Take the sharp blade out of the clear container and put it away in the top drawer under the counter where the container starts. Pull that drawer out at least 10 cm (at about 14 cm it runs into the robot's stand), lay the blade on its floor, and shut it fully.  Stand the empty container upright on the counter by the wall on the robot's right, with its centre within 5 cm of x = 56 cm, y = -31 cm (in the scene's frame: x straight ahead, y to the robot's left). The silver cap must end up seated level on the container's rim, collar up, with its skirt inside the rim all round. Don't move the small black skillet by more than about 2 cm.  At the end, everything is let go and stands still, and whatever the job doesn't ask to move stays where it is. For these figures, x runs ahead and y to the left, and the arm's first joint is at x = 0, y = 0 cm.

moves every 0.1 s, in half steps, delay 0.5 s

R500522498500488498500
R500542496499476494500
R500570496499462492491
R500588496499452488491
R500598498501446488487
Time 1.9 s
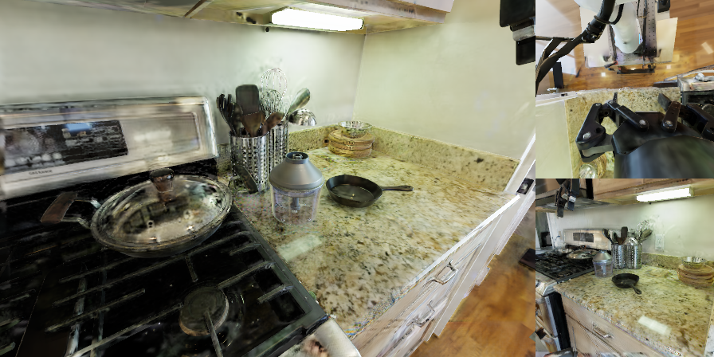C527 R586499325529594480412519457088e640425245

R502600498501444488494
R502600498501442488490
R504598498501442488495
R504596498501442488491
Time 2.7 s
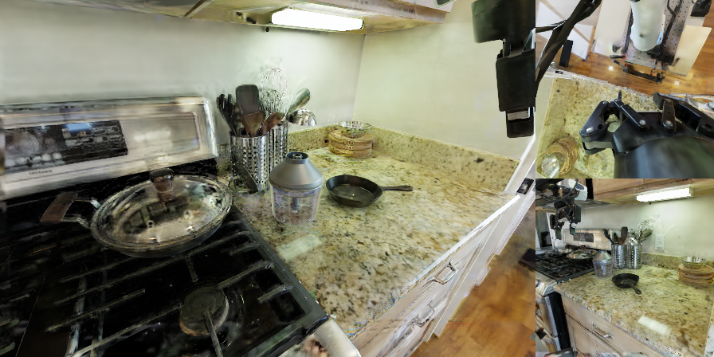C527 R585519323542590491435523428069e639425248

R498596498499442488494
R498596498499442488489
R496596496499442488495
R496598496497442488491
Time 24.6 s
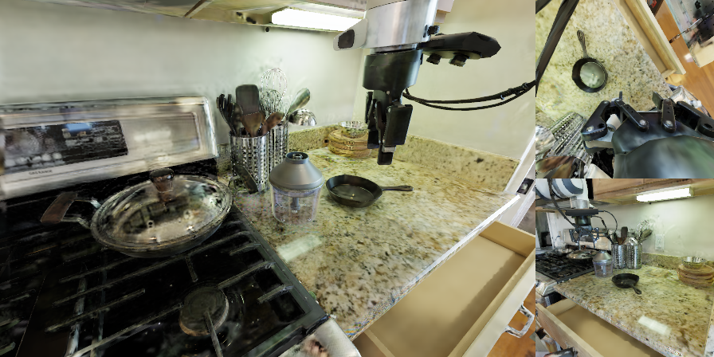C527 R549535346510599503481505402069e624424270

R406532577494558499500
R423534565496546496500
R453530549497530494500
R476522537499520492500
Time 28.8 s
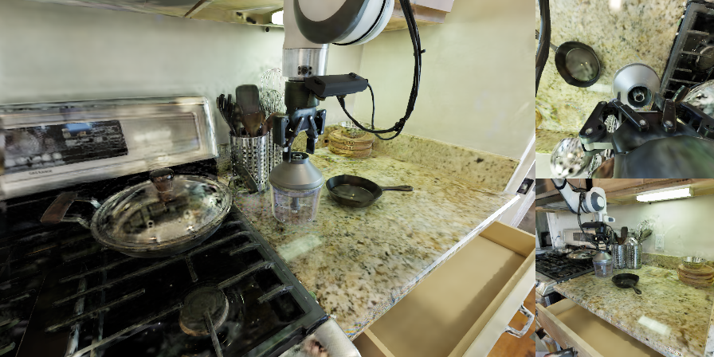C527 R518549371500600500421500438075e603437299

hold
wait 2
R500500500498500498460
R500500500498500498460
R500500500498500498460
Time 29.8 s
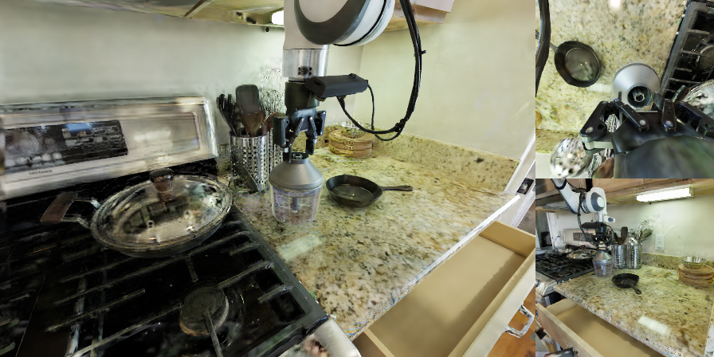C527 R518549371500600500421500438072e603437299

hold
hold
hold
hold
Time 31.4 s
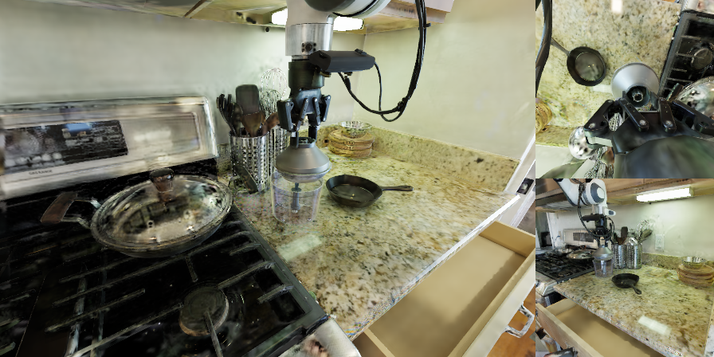C527 R522539371502600499420502440056e606434295

R620532420507514509490
R593558435507512511490
R561586455507508511490
R539604472505506511490
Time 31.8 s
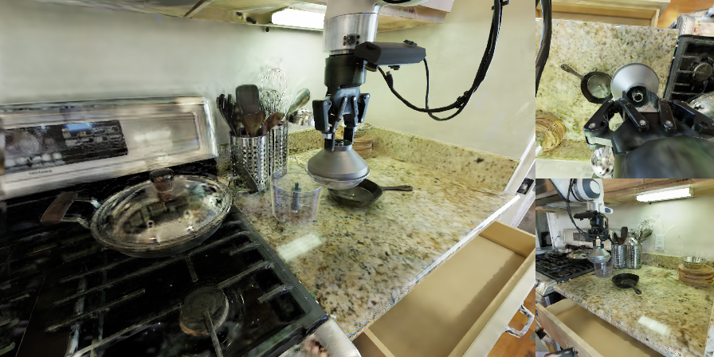C527 R538538362505600497417502445056e615428285

R524608481505504509490
R515606490505504509490
R508586497505504508490
R506568501505504508490
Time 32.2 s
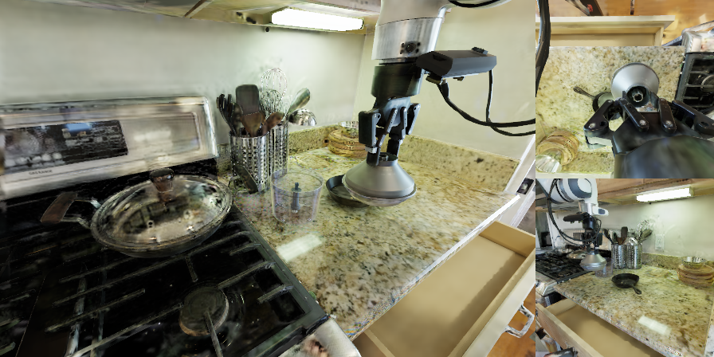C527 R557543349505600497413503451056e625424271

R505548506505504506490
R505538509507502505490
R505522509507502505490
R507510509507502505490
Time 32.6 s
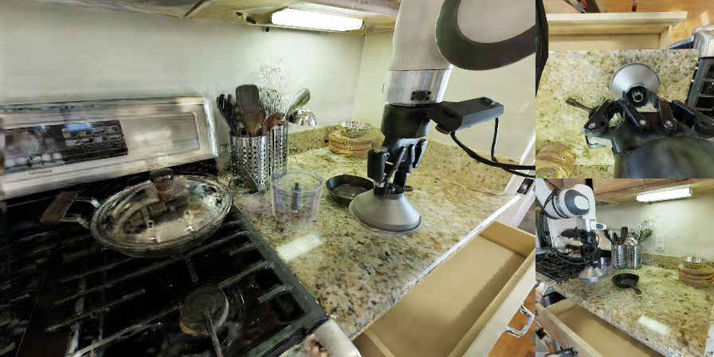C527 R561559346503600498412502452056e623424274

R507502509507502505490
R509498507506502503490
R509498507506502503490
R509498507506502503490
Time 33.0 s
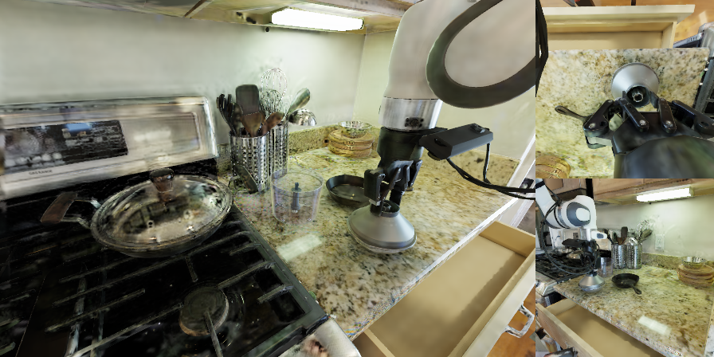C527 R561567345503600497412501452056e620425280

R509498505506502503490
R506498501
R504496498
R503496494
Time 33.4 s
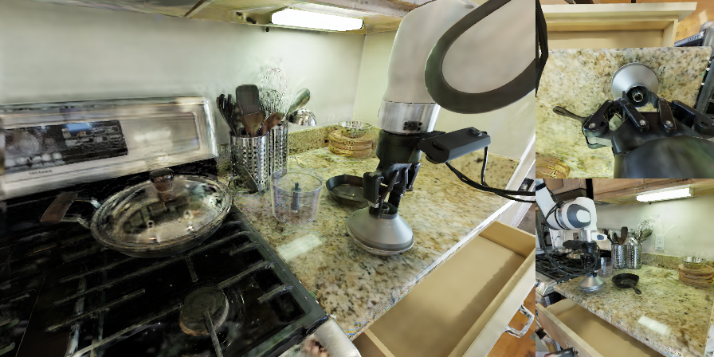C527 R561568345502600497412500452056e619426281

R501496494
R502496496
R500496498
R498496500
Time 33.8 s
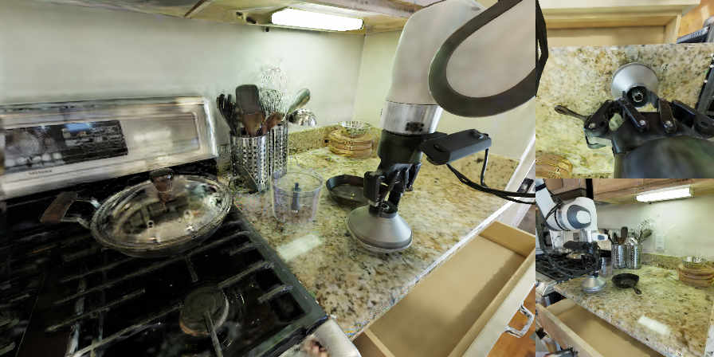C527 R561569347501600499412500453056e619426281

R496496500
R498498502
hold
hold
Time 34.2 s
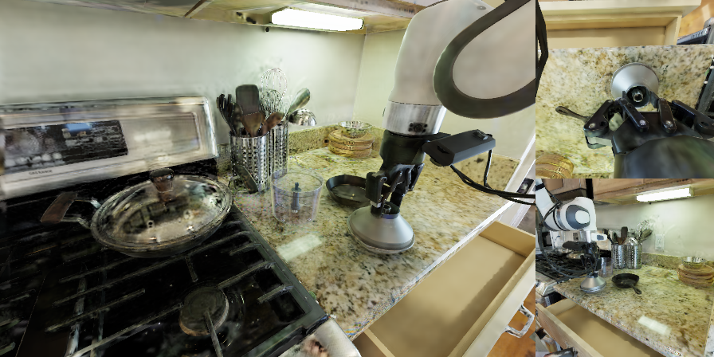C527 R562569346501600500412500453056e620426280

hold
R498500500500500500515
R498500500500500500515
R498500500500500500515
R498500500500500500508
hold
R500504498
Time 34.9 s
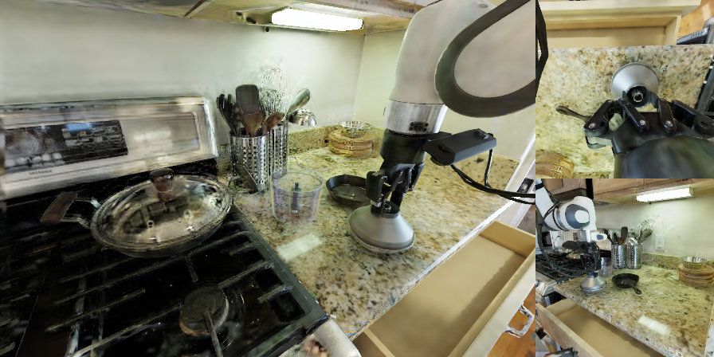C527 R562568346500600500412500453056e620425280

R500504498
R500504498
R500504498
R500504498
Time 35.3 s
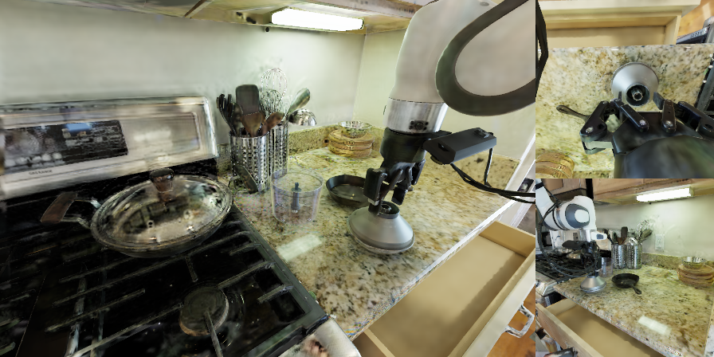C527 R562568346500600500412500453071e620425279

R500504498
R500478500
R500452500
R492418505
R481392510
R456394521498500500494
R435410529498500502494
R403442547496500500487
R378472560494500501492
R354494577494500499485
R339512590494500497492
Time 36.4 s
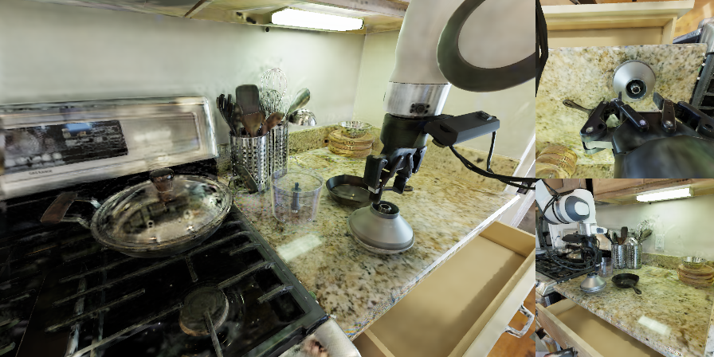C527 R561561347501600501412501453071e622424276

R341518592492500497486
R349520589492500497493
R378516576494500497490
R402512561494500497500
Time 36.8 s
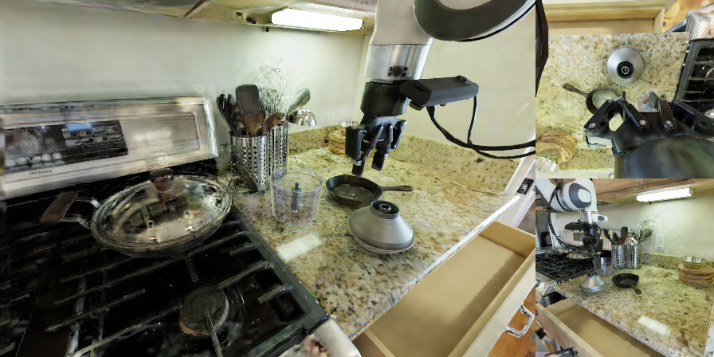C527 R551549353499600503412501453056e622424275

R436506539
R462500524
R479498512
R489496505
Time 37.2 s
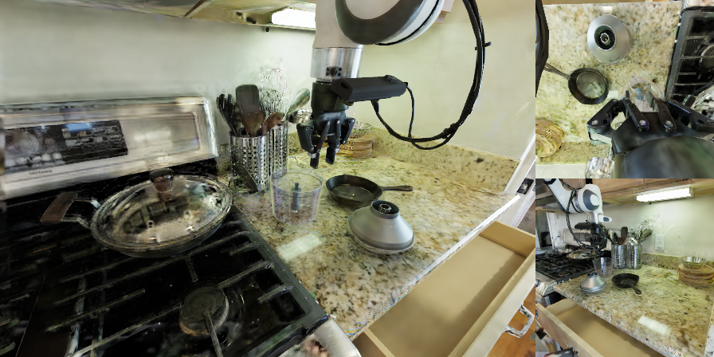C527 R528549365500600502412501453041e609431291

R492496503
R492496501
R492498501
R494500503
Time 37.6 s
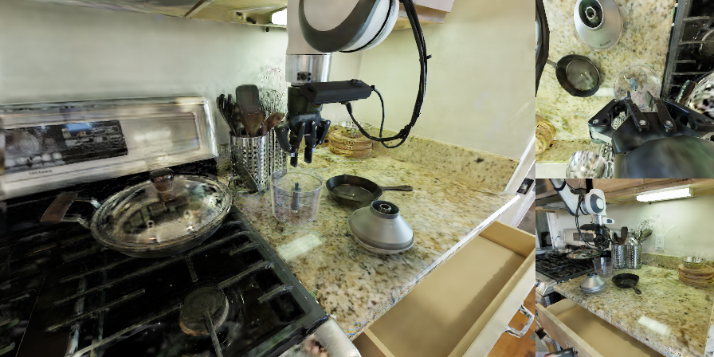C527 R519551371500600501412501453037e603437298

hold
hold
hold
hold
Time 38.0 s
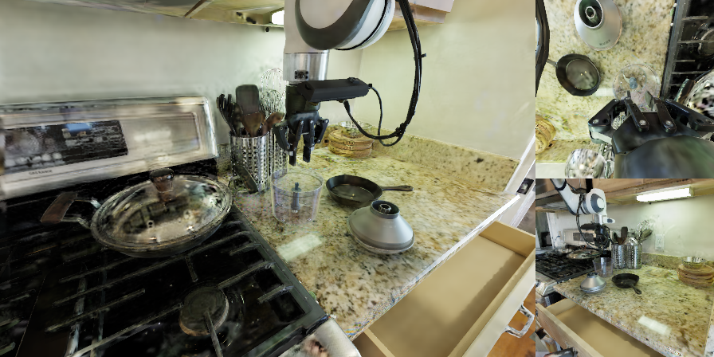C527 R518550371501600500412501453037e602437299

hold
hold
hold
hold
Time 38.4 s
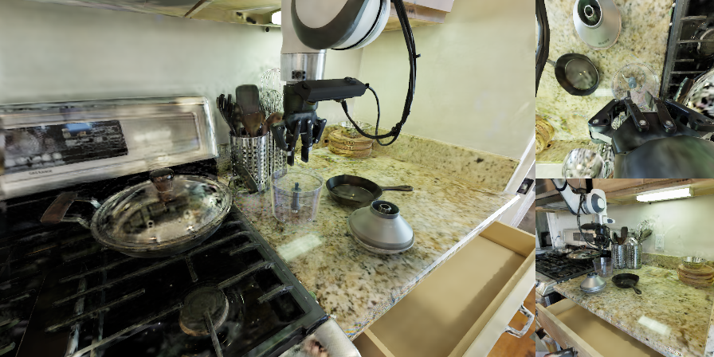C527 R518550371501600499412501453037e602438300

hold
hold
R504512500500516502500
R506524499500530502500
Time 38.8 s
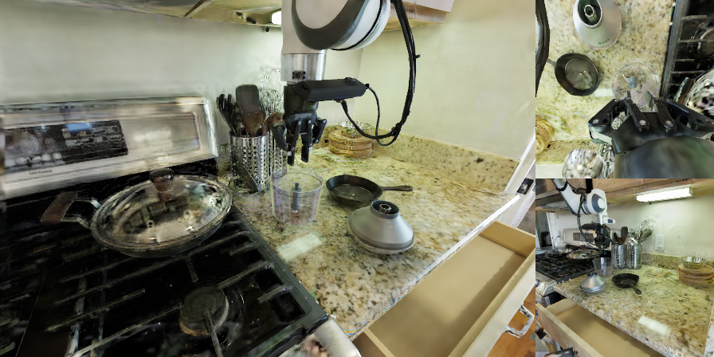C527 R518550372501600499412501453037e602438300

R506544499500550500500
R508562499502564502500
R506574501502560502500
R504580502504550502500
R502578502504532502500
R498572502504518502500
R498550502504508502500
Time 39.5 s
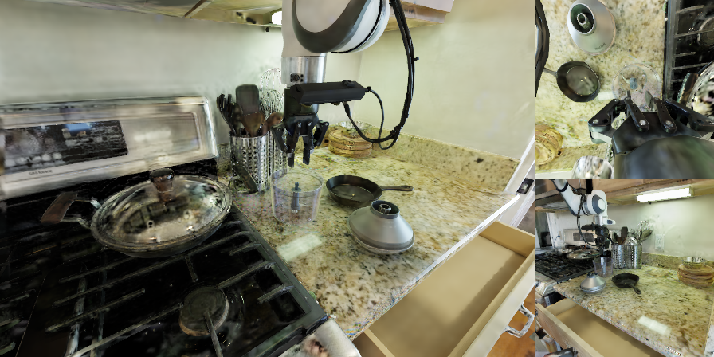C527 R518552371501600498405501468037e601439301

R500530502504504502500
R500514504504504502500
R500506504506502501500
R500504504506502503500
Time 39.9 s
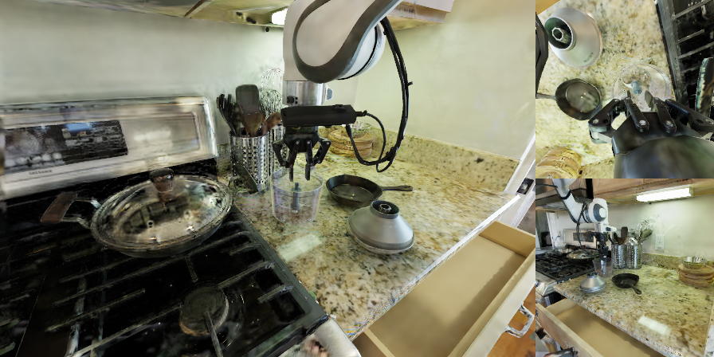C527 R519563371501600498400501490037e599441303

R500504504506502501500
R502504500
R504502498
R504500498
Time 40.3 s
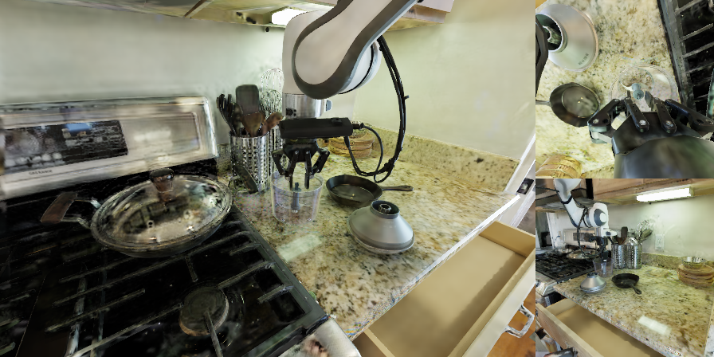C527 R519567371501600497400501492037e598443305

R504498498
R504496500
R504496500
R502496500
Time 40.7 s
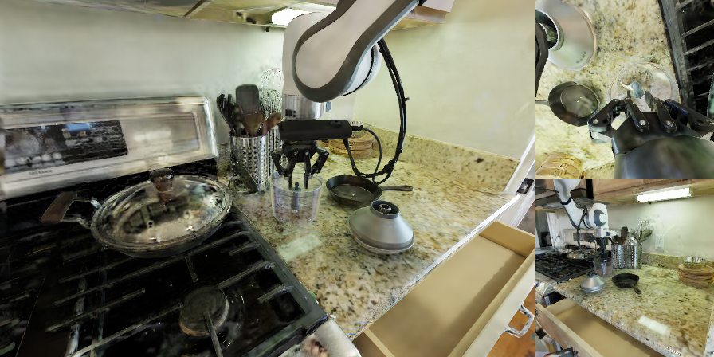C527 R519568372501600499400501493037e597443305

R502496498
hold
hold
hold
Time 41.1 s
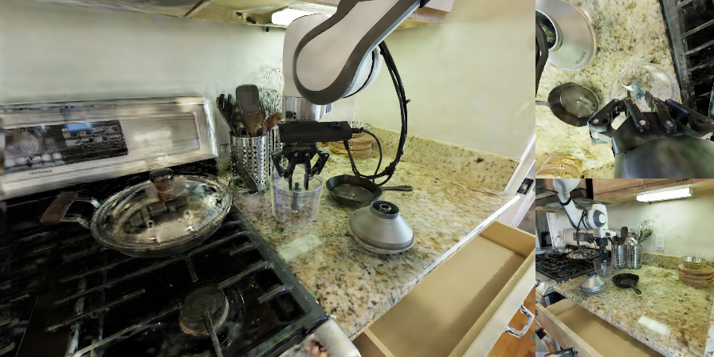C527 R519568372501600500400501493037e597443304

hold
hold
R500500500498500500463
R498500500498500500463
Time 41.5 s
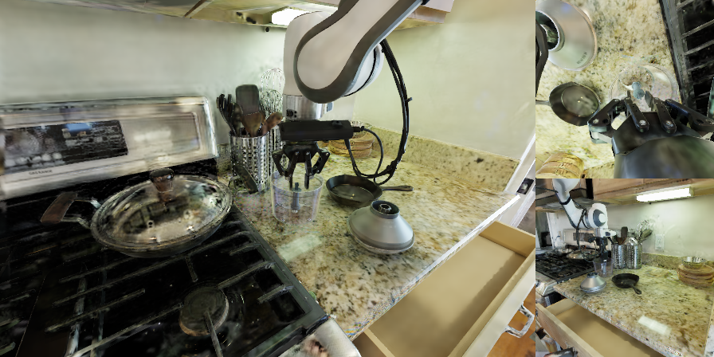C527 R519568372501600500400501493037e597443304

R498500500498500500467
R498500500498500500477
R498500500498500500486
R498500500498500500488
R498500500498500500488
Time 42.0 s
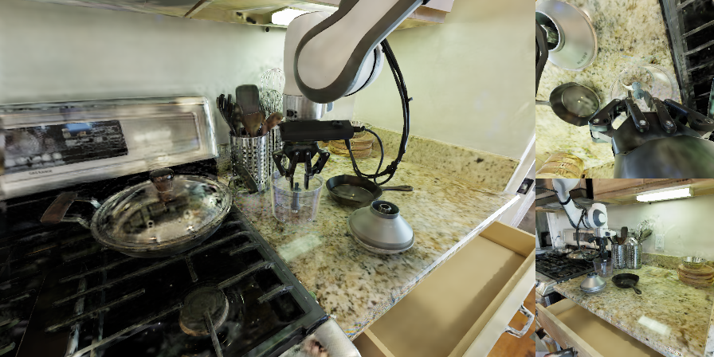C527 R519568371501600500400501493034e597443304

R498500500498500500488
hold
hold
hold
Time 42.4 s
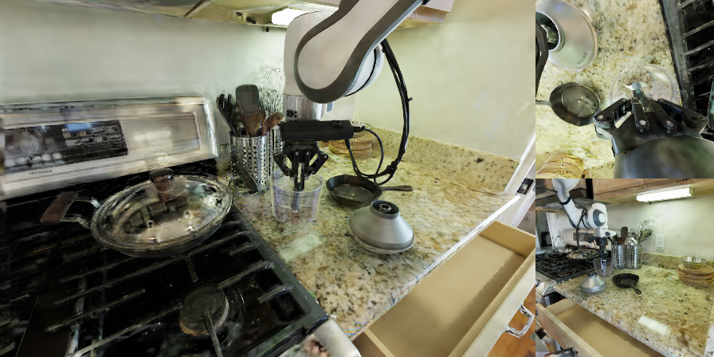C527 R519568371501600500400501493013e597443304

hold
R498474500
R498448500
R496412500
R498386498
R500372496
R501368494
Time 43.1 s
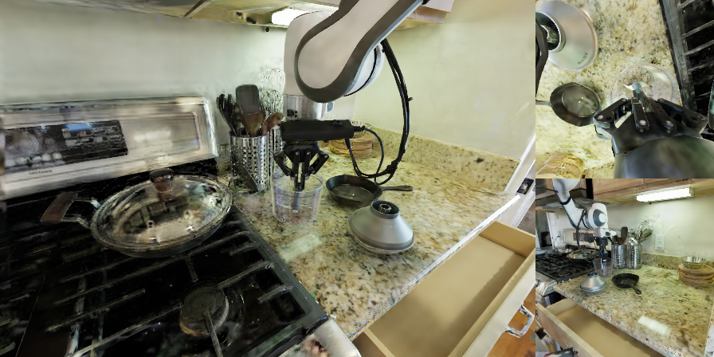C527 R519568371501600500400501493013e598443304

R515386492
R527404493500496504490
R557440492498492504490
R585466491498490504490
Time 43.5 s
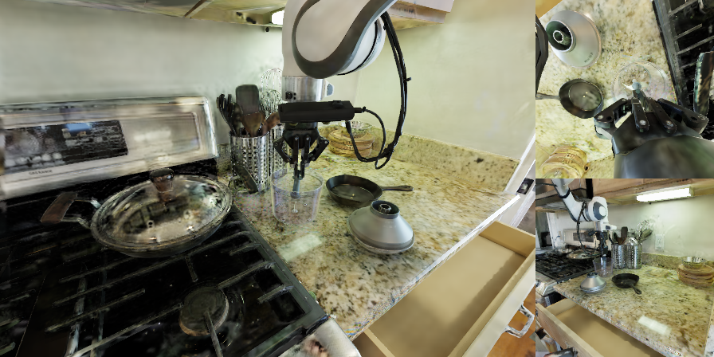C527 R519557372502600499400502494013e600440302

R627488484498486504490
R661498480498482504490
R683500478501480506490
R693500477503480508490
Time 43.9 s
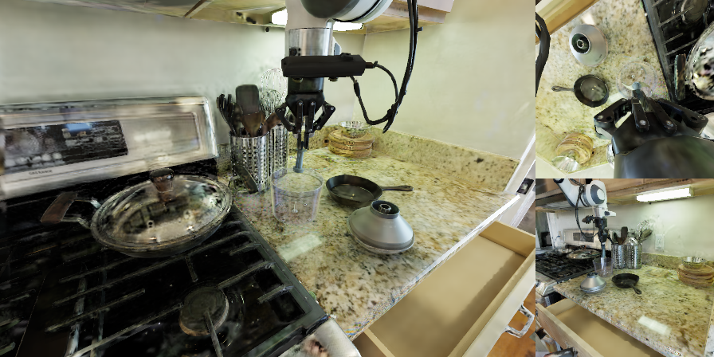C527 R521539373501600500400501494013e605435296

R696498474503480510490
R696498472505480509490
R692498473505480509490
R688498475505480509490
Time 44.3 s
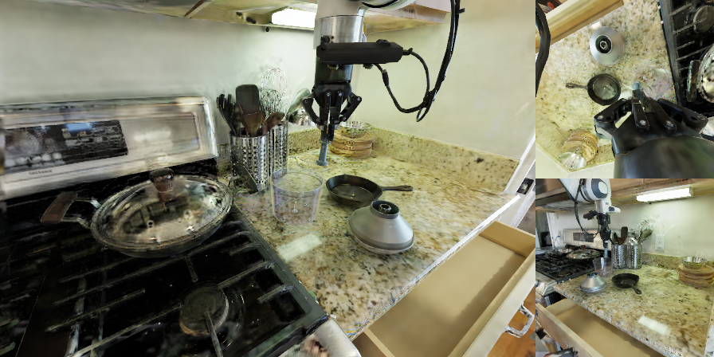C527 R537537373502600497401501487013e613430291

R684500475505480511490
R683500478505480511490
R681502480507480511490
R679502480507478511490
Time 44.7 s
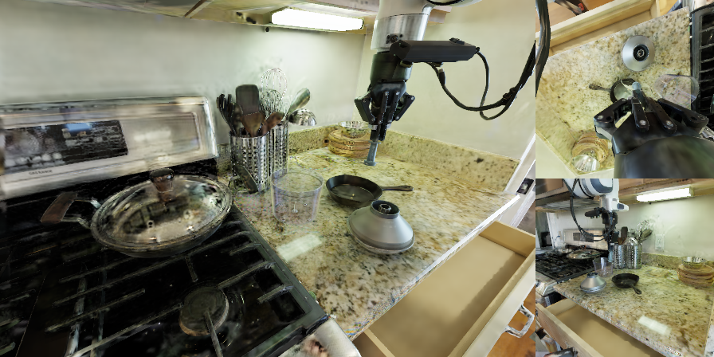C527 R563537372501600496402500479013e623425281

R679502482507478509490
R682502486507478505490
R682502486506478503490
R677504484506476503490
